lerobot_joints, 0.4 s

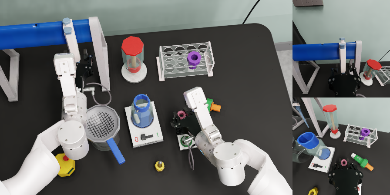R joints 33 48 -59 -101 68 25 -28, 522 -158 56, 74 26 -62, 33 -94 -1, 23. L joints -62 28 87 -78 -74 -7 51, 670 116 184, 98 -1 -20, -1 -100 -1, 45. Camera 179 -19 1007, 39 -4 -92, -11 -99 0
{"right_j1.pos": 32.6, "right_j2.pos": 48.1, "right_j3.pos": -58.9, "right_j4.pos": -101.0, "right_j5.pos": 68.2, "right_j6.pos": 25.3, "right_j7.pos": -27.8, "right_grip.pos": 33, "left_j1.pos": -62.0, "left_j2.pos": 27.7, "left_j3.pos": 87.3, "left_j4.pos": -77.8, "left_j5.pos": -73.7, "left_j6.pos": -7.1, "left_j7.pos": 51.1, "left_grip.pos": 63}

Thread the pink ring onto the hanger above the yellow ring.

{"right_j1.pos": 32.3, "right_j2.pos": 66.0, "right_j3.pos": -61.5, "right_j4.pos": -117.9, "right_j5.pos": 61.5, "right_j6.pos": 25.0, "right_j7.pos": -6.1, "right_grip.pos": 17, "left_j1.pos": -62.2, "left_j2.pos": 27.1, "left_j3.pos": 87.2, "left_j4.pos": -76.6, "left_j5.pos": -73.8, "left_j6.pos": -7.1, "left_j7.pos": 50.7, "left_grip.pos": 62}
